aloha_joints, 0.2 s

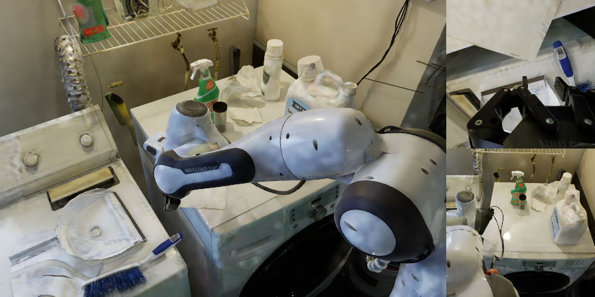R joints 11 9 18 -117 9 140 -61, 552 317 136, 13 22 -97, -98 15 -10, 47. Camera -90 392 925, 68 -25 -69, -35 -94 0
[0.186, 0.154, 0.306, -2.045, 0.160, 2.440, -1.068, 0.54]

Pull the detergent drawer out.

[0.130, 0.009, 0.306, -2.210, 0.286, 2.469, -1.289, 0.62]
